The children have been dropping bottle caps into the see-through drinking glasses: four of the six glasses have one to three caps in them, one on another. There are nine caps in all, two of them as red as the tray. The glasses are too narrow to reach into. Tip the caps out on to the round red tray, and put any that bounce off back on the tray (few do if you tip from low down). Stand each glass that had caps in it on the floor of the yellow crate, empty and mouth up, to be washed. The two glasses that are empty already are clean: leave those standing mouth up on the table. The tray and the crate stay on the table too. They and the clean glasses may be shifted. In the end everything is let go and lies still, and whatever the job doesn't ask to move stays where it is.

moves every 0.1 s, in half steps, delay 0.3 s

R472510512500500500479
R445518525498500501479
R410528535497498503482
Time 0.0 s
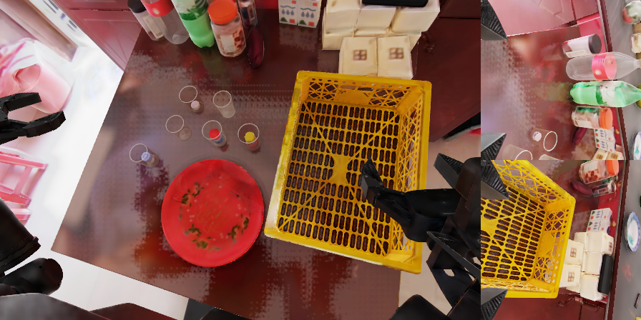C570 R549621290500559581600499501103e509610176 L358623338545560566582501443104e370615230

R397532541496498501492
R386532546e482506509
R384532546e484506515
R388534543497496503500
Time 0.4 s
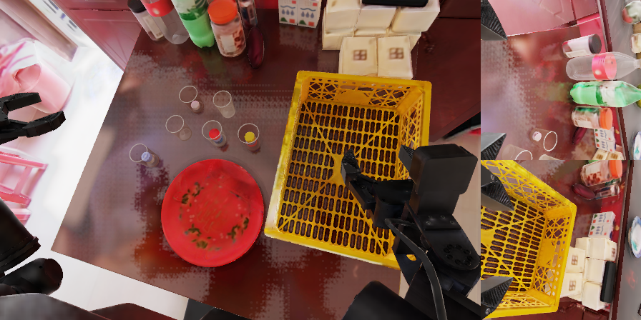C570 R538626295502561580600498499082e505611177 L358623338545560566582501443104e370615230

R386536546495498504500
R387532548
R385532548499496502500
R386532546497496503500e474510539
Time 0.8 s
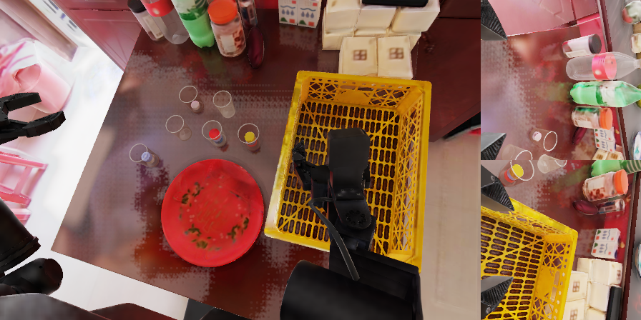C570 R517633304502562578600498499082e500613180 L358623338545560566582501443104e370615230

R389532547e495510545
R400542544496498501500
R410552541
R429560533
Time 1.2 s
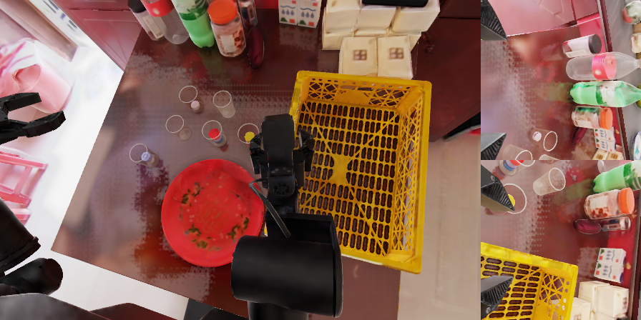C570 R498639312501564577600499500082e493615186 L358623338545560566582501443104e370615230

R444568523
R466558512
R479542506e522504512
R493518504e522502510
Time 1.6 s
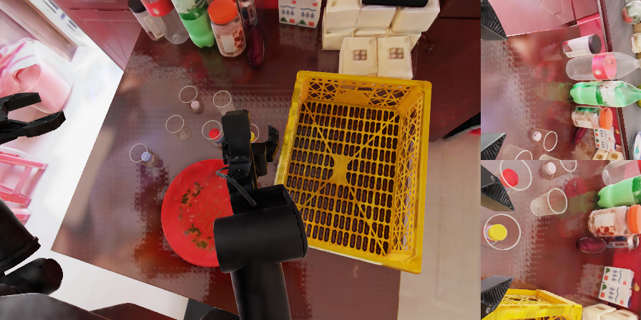C570 R479650321500564576600500500082e493616193 L358623338545560566582501443104e370615230

R504506501
hold
hold
R503520510
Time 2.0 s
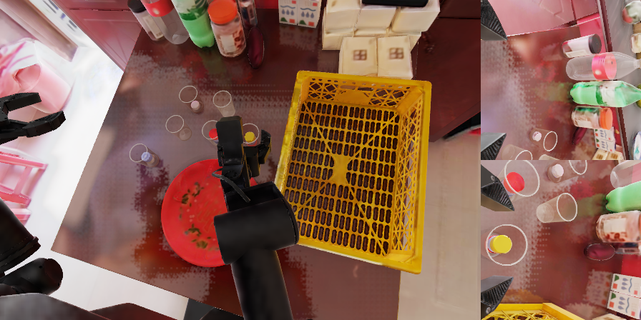C570 R474658322499565576600500501082e495616194 L358623338545560566582501443104e370615230

R503542516
R501562518
R502566522e532504532
R502558520e539504534
R508544519
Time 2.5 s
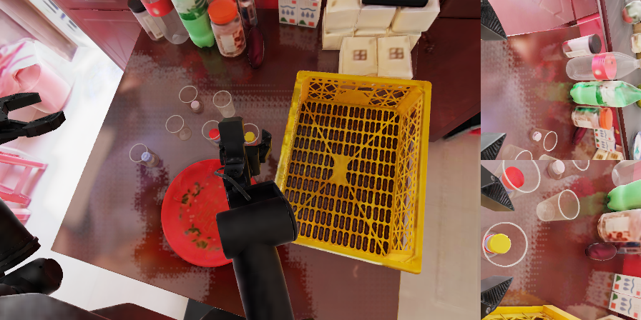C570 R475663324500565576600500500082e496616195 L358623338545560566582501443104e370615230

R501528512
R500518506
R499506504e525500515
R497502503e525500514
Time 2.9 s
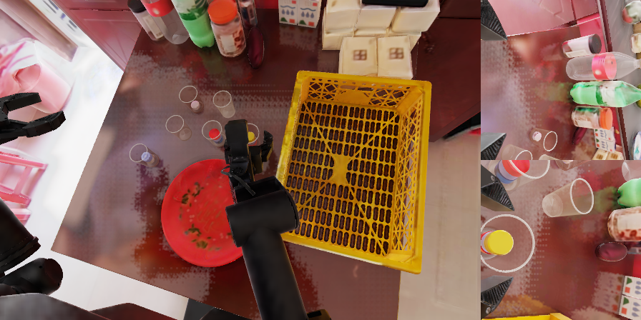C570 R475673328500565576600500500082e501617200 L358623338545560566582501443104e370615230

R505500503
hold
hold
hold
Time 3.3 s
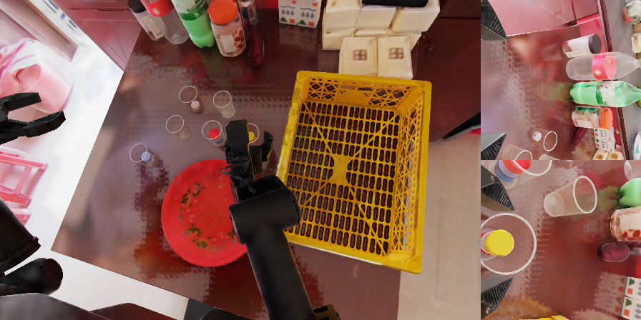C570 R475675329499565576600500500082e504617201 L358623338545560566582501443104e370615230

R502500499498500499460
R500500500498500501460
R499498502500500500460
R501498502500500500468
R501498502500500500475
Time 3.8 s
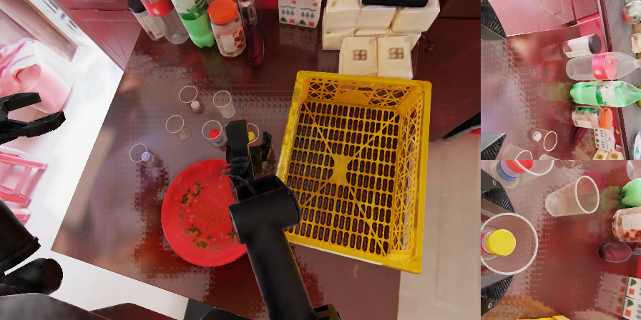C570 R475675328500566575600500501066e504617202 L358623338545560566582501443104e370615230

R501498502500500500475
R501498502500500500475
hold
hold
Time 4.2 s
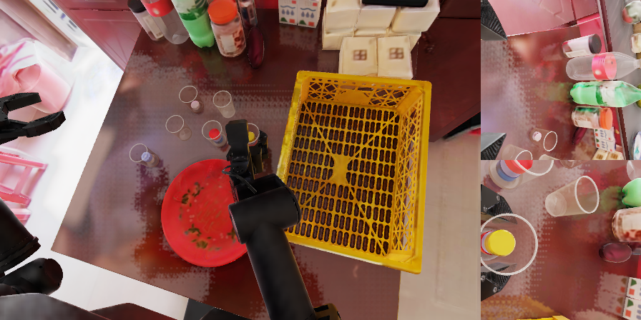C570 R475675328500566575600500501050e504617202 L358623338545560566582501443104e370615230

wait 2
R496478499
R493456498503500503490
R480432489507500508490
R474426474506500513490e525496478
R455428461509498522490e530494460
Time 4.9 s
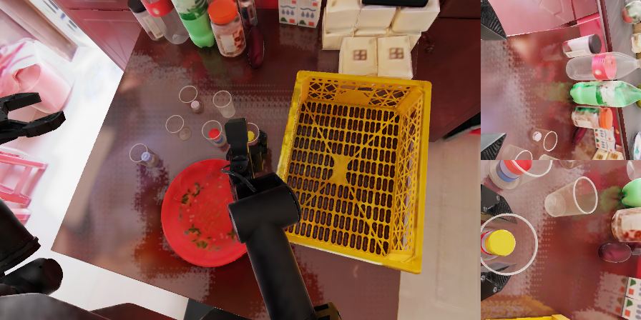C570 R474672328499566575600500501050e504617201 L358623338545560566582501443104e370615230

R446434451510496528490
R426460434509494537490
R421480429508494541490
R416508420503492545490e518478428
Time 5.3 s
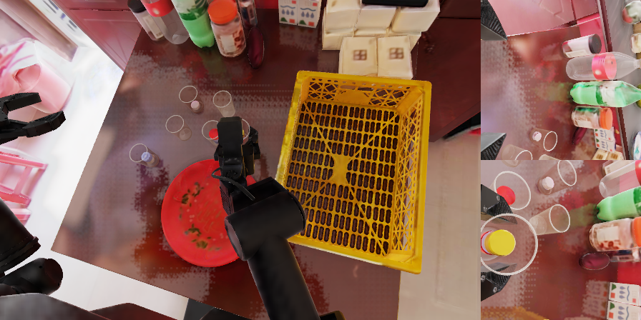C570 R467657324491560579599513502050e507616195 L358623338545560566582501443104e370615230

R411518416499490548490e519478436
R415530415497486547490
R410528414493486548490
R415530415487486548490
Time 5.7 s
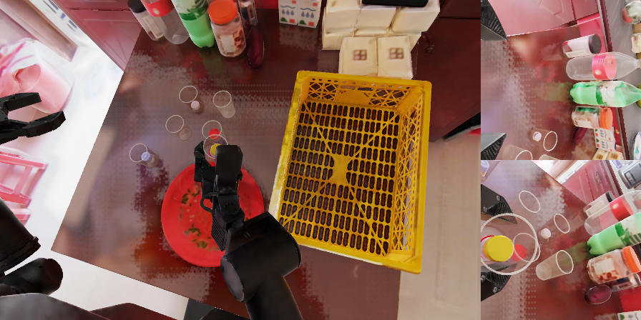C570 R452650313472550582591540507050e508613183 L358623338545560566582501443104e370615230

R413526417485482550490
R414522421483482549490e502496491
R416524420479482548490
R422524425476480545490
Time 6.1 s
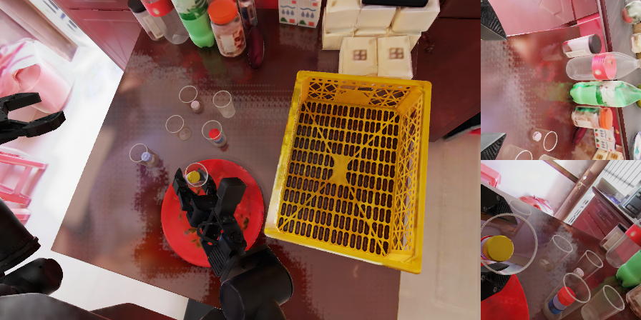C570 R432655294444536575567573514050e507609173 L358623338545560566582501443104e370615230

R431526435471482542490
R453518460466492539490
R472514475461498537490
R494510493458506533490e503506516
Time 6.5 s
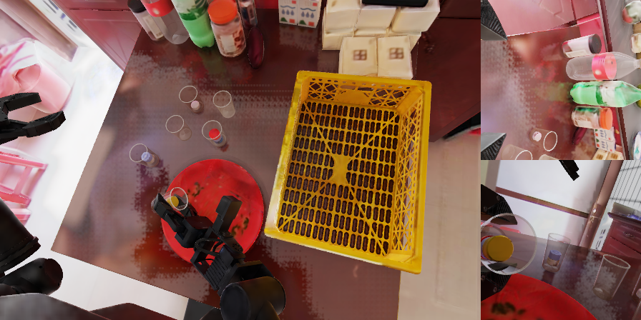C570 R415659279424524561535593507050e507609173 L358623338545560566582501443104e370615230

R507508504455510532490e506504513
R511504503457508529490
R511500503454508528490
R510490505456510527490
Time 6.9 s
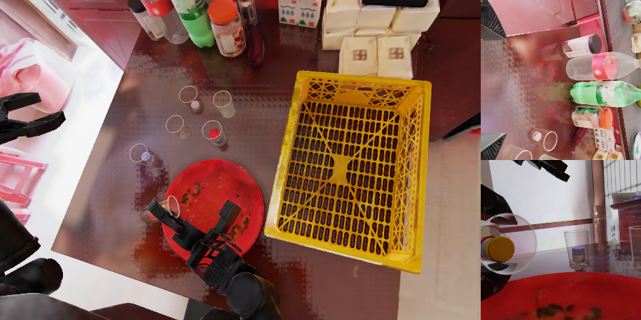C570 R410660275419518555507597478050e504611175 L358623338545560566582501443104e370615230

R509486502458510529490
R508482500460510528490e510496491
R509480502460510526490e518494491
R505480496459506524490
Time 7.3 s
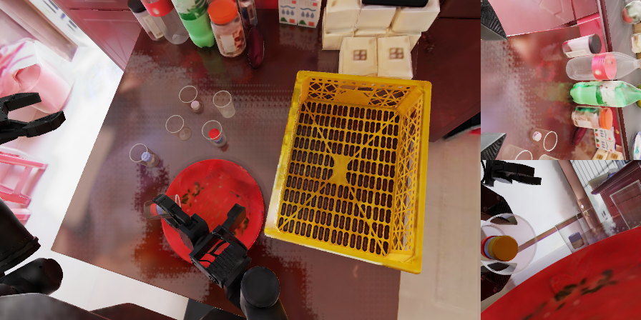C570 R412660276418519554488586451050e503611175 L358623338545560566582501443104e370615230

R504476499460508526490
R506478500460510526490
R506480500460510528490e511492486
R506482500464510525490e522494491
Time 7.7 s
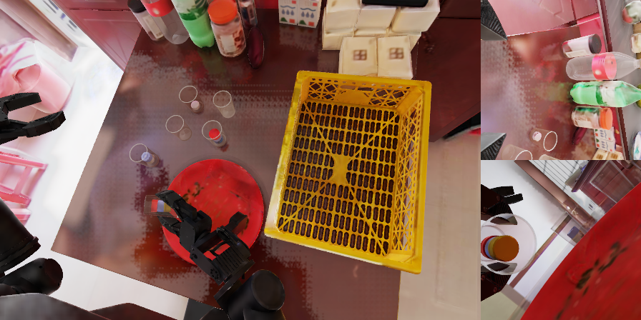C570 R415655277418519554466560427050e504610173 L358623338545560566582501443104e370615230

R502486493470504519490
R499484496479504514490
R501494498484504509490
R499496498491502505490e522500504
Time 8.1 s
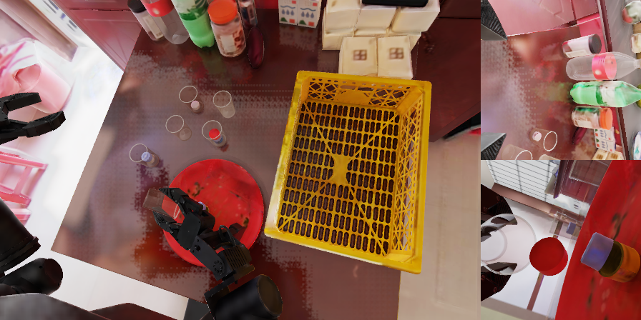C570 R416651278419519555451530418050e503608170 L358623338545560566582501443104e370615230

Re525502507
R498502494
hold
hold
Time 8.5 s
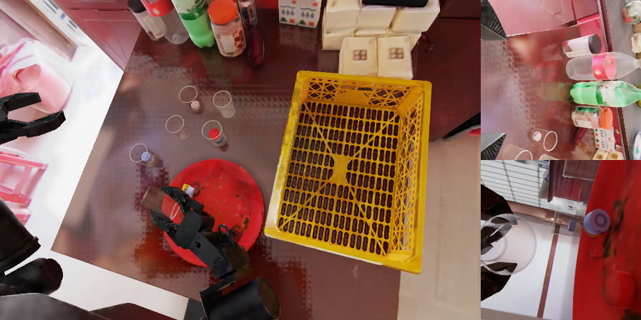C570 R417649278419519555448519417050e504608169 L358623338545560566582501443104e370615230

hold
hold
hold
hold
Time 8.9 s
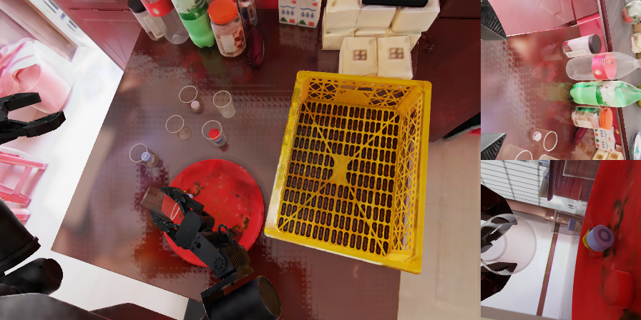C570 R417649278419520555448519417050e505608169 L358623338545560566582501443104e370615230

hold
R499484498519496488490
R500470500539490476490
R507450504549488467490
R516438512553490461490
R536432523548496463490e547492503
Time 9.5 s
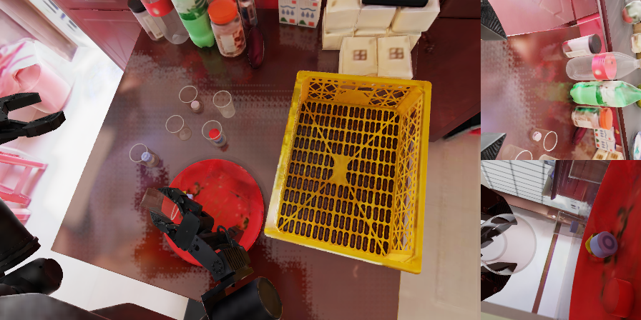C570 R417647278419519555452530418050e507608169 L358623338545560566582501443104e370615230

R555436532541500463490
R578456546538504458490
R593472554537506456490
R603488559536506452490
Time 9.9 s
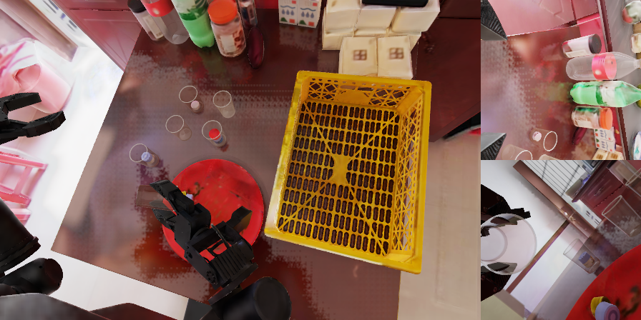C570 R422636281421522558470568433050e516607170 L358623338545560566582501443104e370615230

R608496562535504448490
R608498564532502447490
R610498564530502445490e540492524
R608496564527500444490e539490526
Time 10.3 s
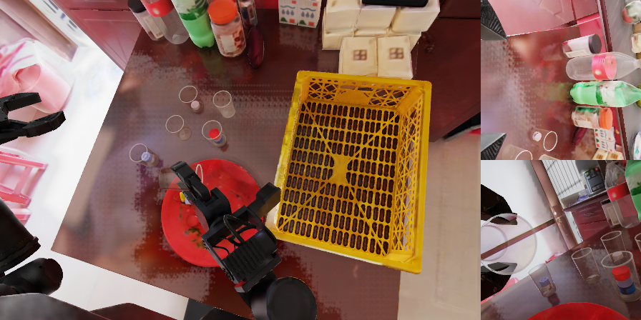C570 R440632291432530567496589455050e525604173 L358623338545560566582501443104e370615230

R608496562525500445490
R610494564524498445490
R610496562521496444490
R613498565518494441490
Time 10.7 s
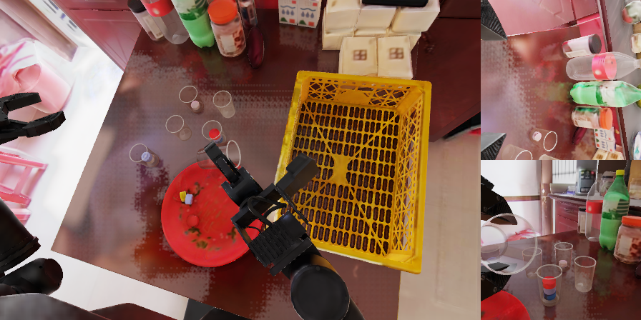C570 R462633303446540574533591474050e535602178 L358623338545560566582501443104e370615230

R610496564514492442490
R613494565513492444490e542476552
R613494565511492445490e538476551
R612502563507490446490
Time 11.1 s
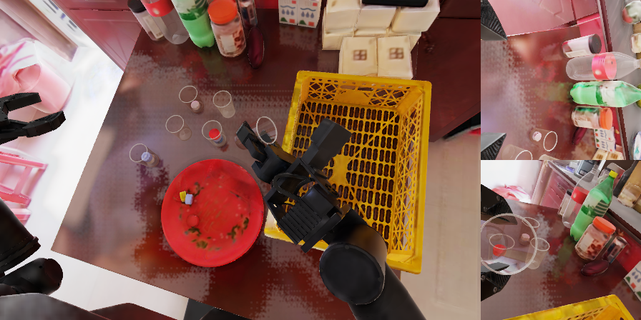C570 R481633313459548578564576486050e545598186 L358623338545560566582501443104e370615230

R612508563505488444490
R603526559504488449490
R596540557501488454490
R582560547497488461490
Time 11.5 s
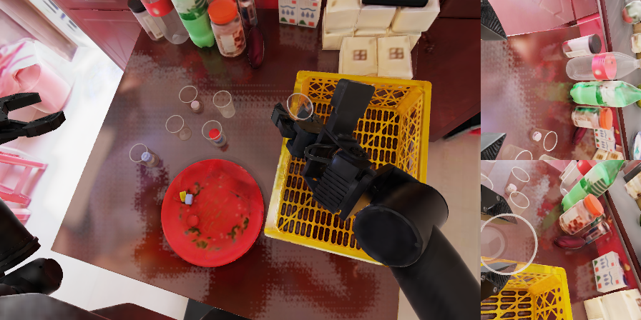C570 R505635326476558578592540498050e554592198 L358623338545560566582501443104e370615230

R573566543499490467490e489510541
R548578530498494478490e479524527
R525586520499496488490
R510582512
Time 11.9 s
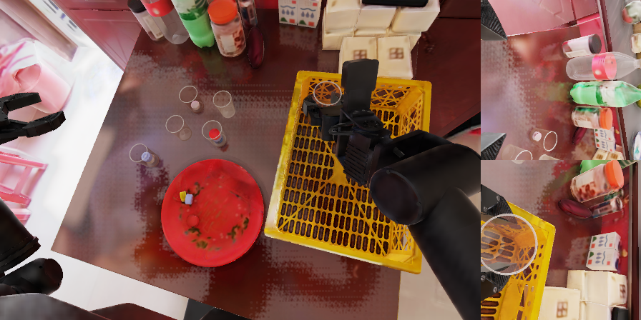C570 R524646336489564576599508508050e557589208 L358623338545560566582501443104e370615230

R501576504
R496558501
R498546499
R498526501
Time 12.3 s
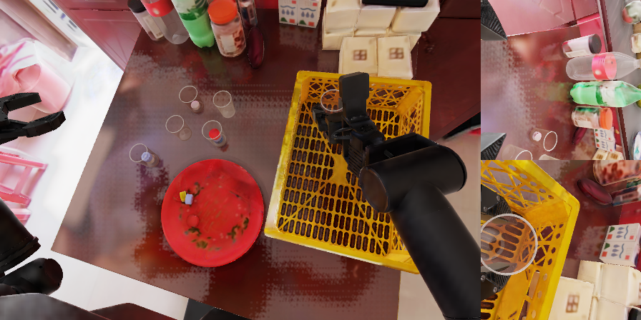C570 R530661340492566575599500511050e553593212 L358623338545560566582501443104e370615230

R498514501
R497504503
R499500502
R497498503
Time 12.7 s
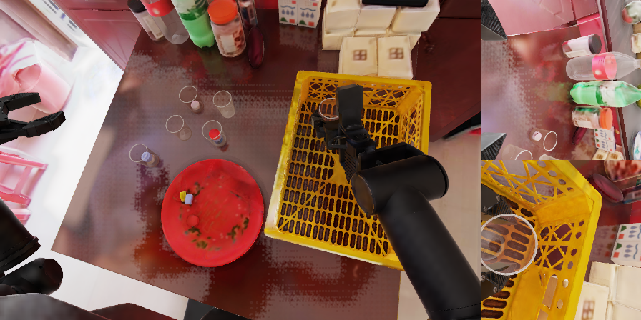C570 R530670339492566575599500511050e550596213 L358623338545560566582501443104e370615230

R499498504
R499498504
R499498504
R497496505
R497496505
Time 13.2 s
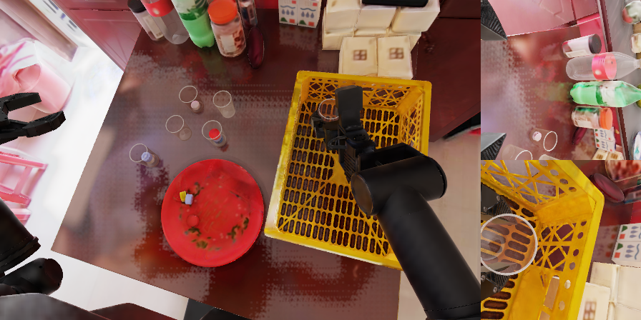C570 R530671339492566575599500511050e550596213 L358623338545560566582501443104e370615230

R497496505
R497496505
R499494504
R501496502
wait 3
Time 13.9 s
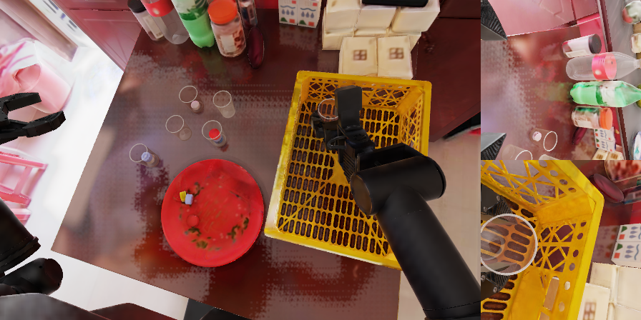C570 R529671339492566575599500511050e549596213 L358623338545560566582501443104e370615230

R501496502500500500521
R501498502500500500521
R502498499500500500518
R502500499500500500507
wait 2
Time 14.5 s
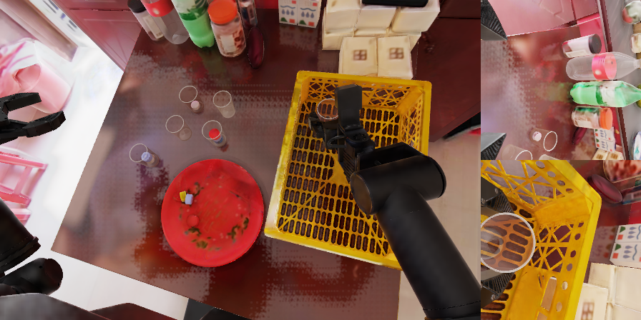C570 R529671340492565575599500511063e549596213 L358623338545560566582501443104e370615230

R501504498
R501504498
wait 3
R502476491
R502450485
R500420485
R492408481
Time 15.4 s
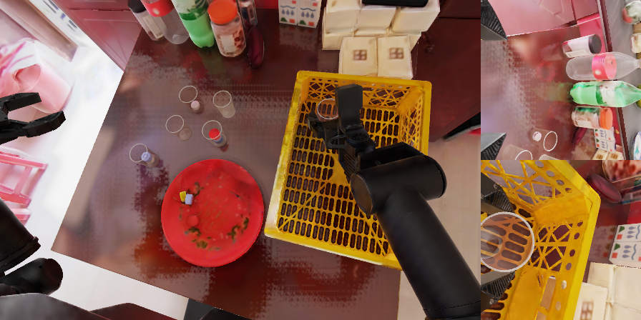C570 R529670340491565575599500511069e550596213 L358623338545560566582501443104e370615230

R470406484501494498500
R453414482501490498500
R424434481502486499500e498504492
R409450481504484499500e486516496
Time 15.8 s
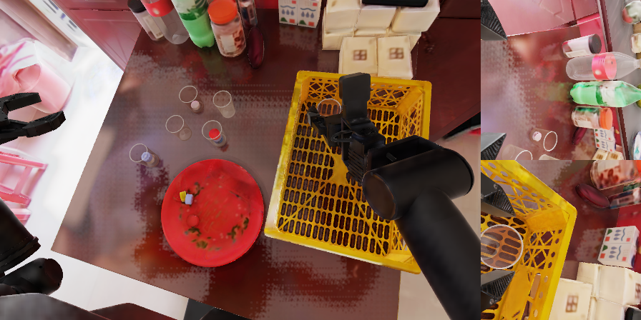C570 R527655336491566575599501511069e555591209 L358623338545560566582501443104e370615230

R386476473503482503500
R381488470502480501500
R378502469502480501500
R379504471502480501500
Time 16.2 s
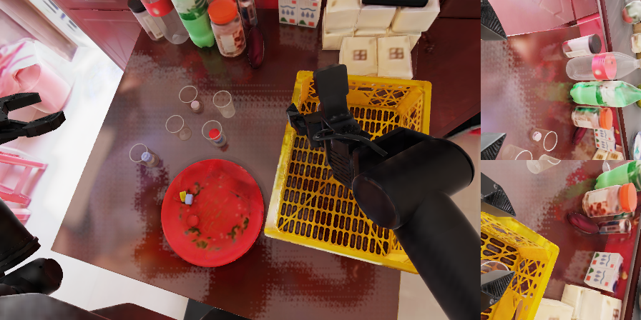C570 R512643332484565575598499521069e555591208 L358623338545560566582501443104e370615230

R381518472501480502500e457540509
R384528474502482501500e452542506
R383544470501482504500
R384552467499482502500
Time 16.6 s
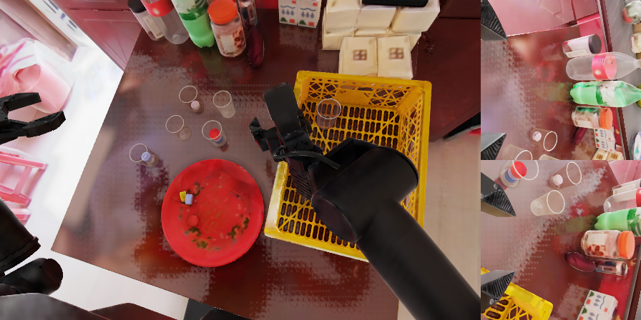C570 R489643326474563573594499534069e551596209 L358623338545560566582501443104e370615230

R397550470499484502500
R403540476501484502500
R432532482501488502500
R453518489501492502500e473516500
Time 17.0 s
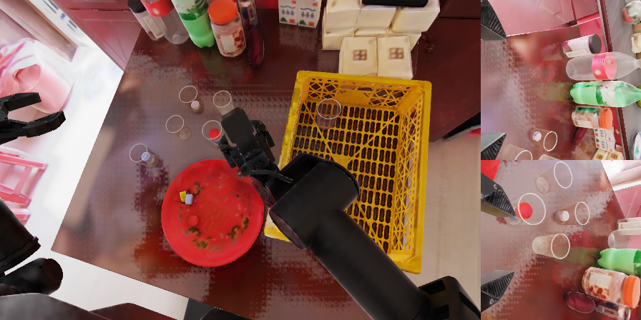C570 R467652321465562570589499545069e542603211 L358623338545560566582501443104e370615230

R482508495e482512497
R490504495
hold
hold
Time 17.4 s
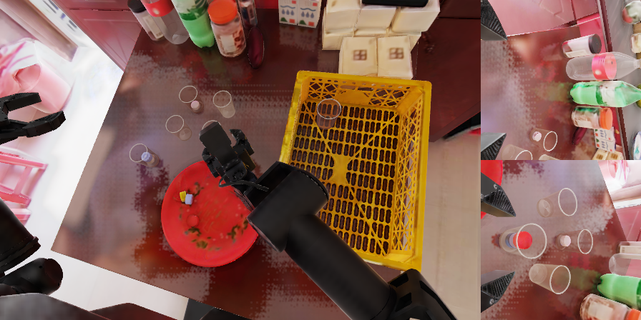C570 R455657318459561568586499552069e537606212 L358623338545560566582501443104e370615230

hold
R491514513500500500518
R483530526500500500519
R474540539500500500514
R472548546500500500506
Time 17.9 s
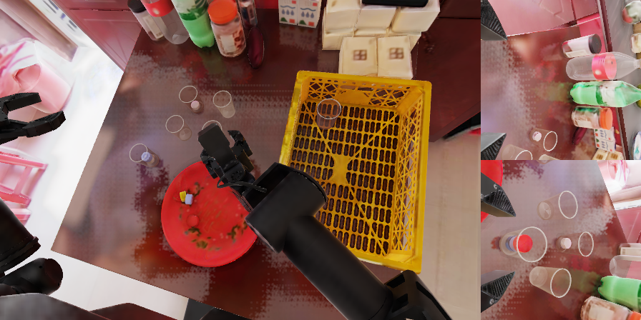C570 R454657318459561568585500552069e536606212 L358623338545560566582501443104e370615230

R472546546
R474544541
R479534533
R483526528
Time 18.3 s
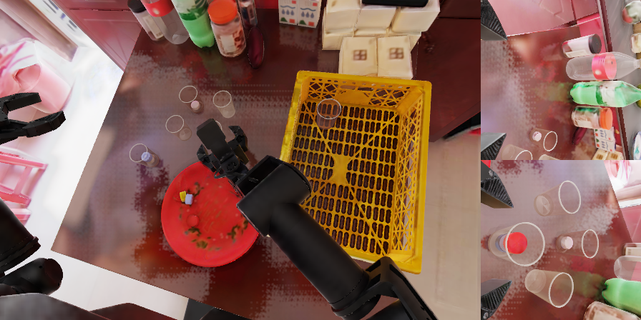C570 R449667326459562568586500552088e529609218 L358623338545560566582501443104e370615230

R489514520
R493508512
R495502506
R497498503
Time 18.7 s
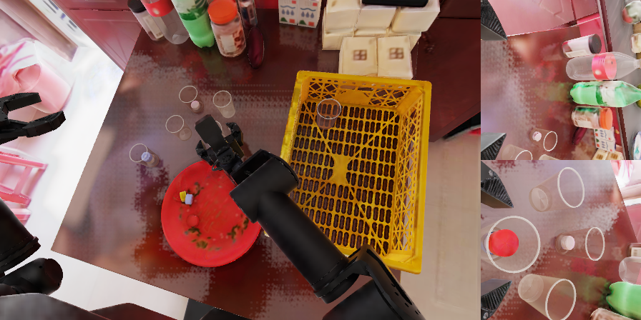C570 R446674332459562567586500552088e523611223 L358623338545560566582501443104e370615230

R499496502
R499496502
R499496502
R499496502
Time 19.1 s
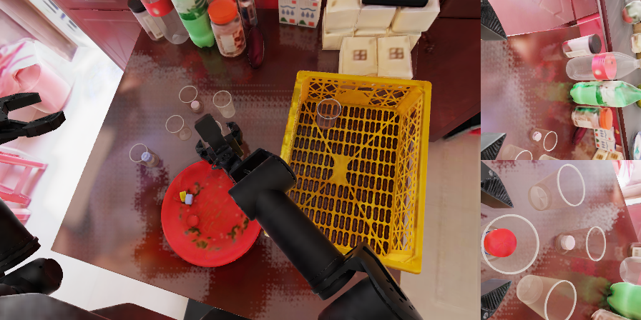C570 R445675333460562568586500552088e522611224 L358623338545560566582501443104e370615230

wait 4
R500500500500500500460
R500500500500500500460
R500500500500500500460
R500500500500500500460
R500500500500500500474
R500500500500500500475
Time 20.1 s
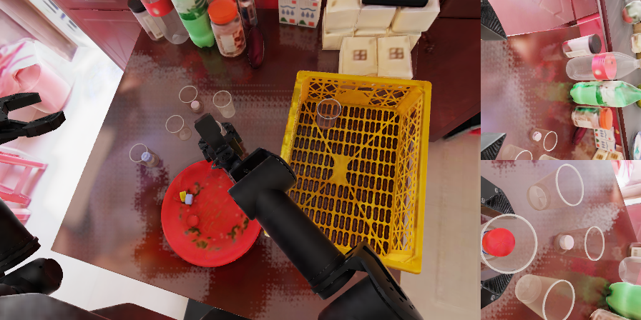C570 R445674333459562568586500552057e522611224 L358623338545560566582501443104e370615230

R500500500500500500475
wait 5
R497480497499502502490
R496460493500504506490
R488442481499510519490
R481440464494516529490
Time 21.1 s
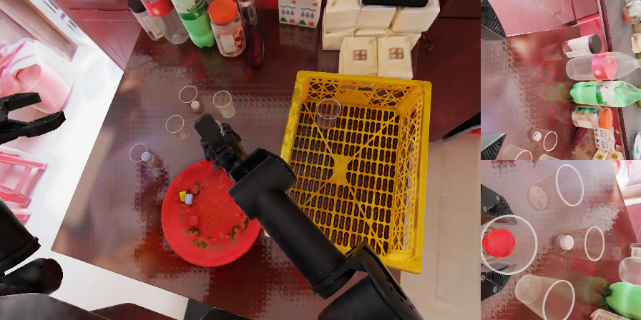C570 R445674332459562567586500552050e522611223 L358623338545560566582501443104e370615230

R469442443488524543490
R461440432487528554490
R457446423482528559490
R454448422481526562490
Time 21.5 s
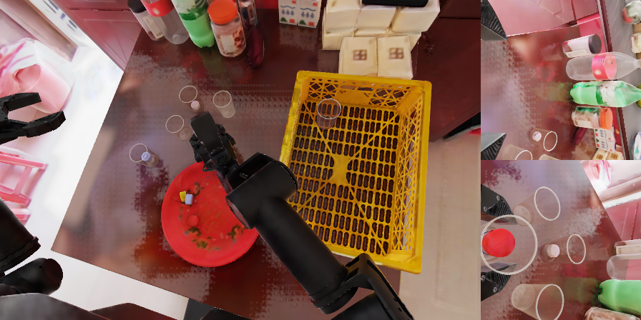C570 R441662327455557569588516544050e521612216 L358623338545560566582501443104e370615230

R457458423479524563490
R454472420477522563490
R457504423476518559490
R457528425476516559490
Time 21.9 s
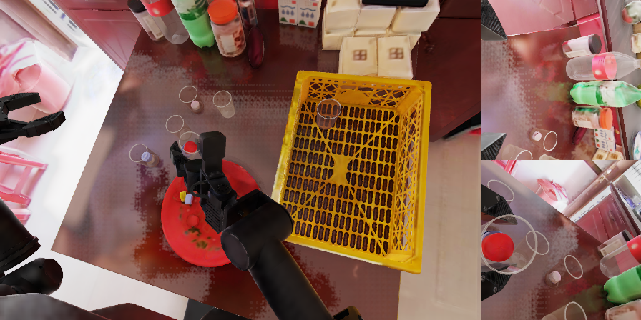C570 R433651315448546572581552526050e516615199 L358623338545560566582501443104e370615230

R466562433476514553490
R467578439475512549490
R483570457469512544490e485496490
R492552471467512543490e496500501
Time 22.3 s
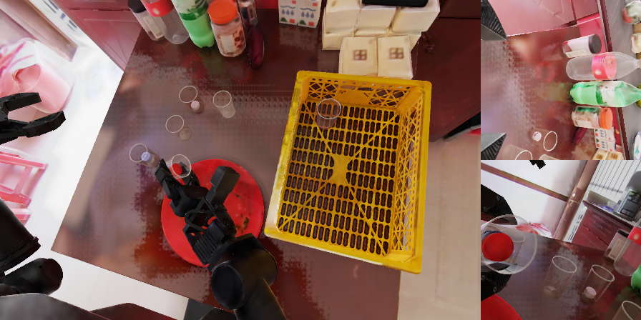C570 R422650299439530573547588504050e506612180 L358623338545560566582501443104e370615230

R501526489468512541490
R508510498466512541490
R512498505464514542490
R514498504464514540490e506500498
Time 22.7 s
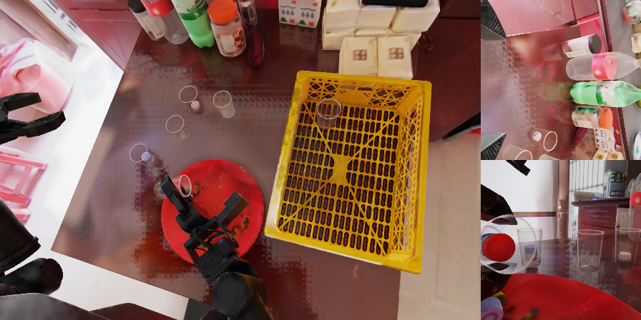C570 R419661291436524573518597483050e502611177 L358623338545560566582501443104e370615230

R511490503465514537490e514500498
R511488501468510534490
R509480504471512536490
R513482502469512536490
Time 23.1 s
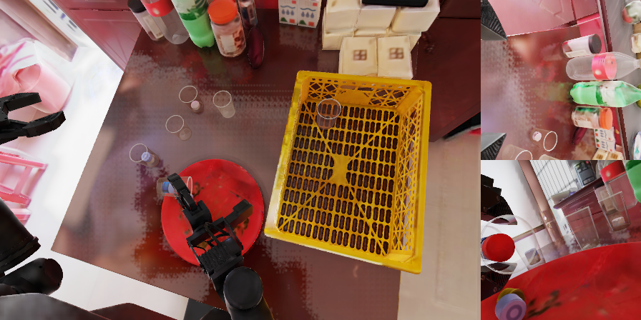C570 R421661292436524573484589457050e501611176 L358623338545560566582501443104e370615230

R511480501469512536490e508496491
R511480503471512536490e517498495
R506482498470510534490
R509480502468512534490
